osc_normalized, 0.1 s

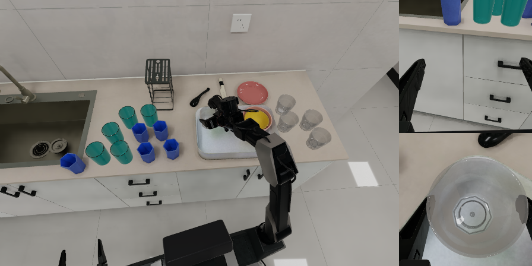R 515 -218 108, 76 30 -58, 37 -93 0, 84. L 126 341 86, 100 1 -2, 1 -100 1, 106. Camera -3 -3 869, 49 -16 -85, -28 -96 2

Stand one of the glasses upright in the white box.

[0.004, -0.003, -0.056, 0.001, -0.004, 0.000, 0.19, 0.000, 0.000, 0.000, 0.000, 0.000, 0.000, -1.00]
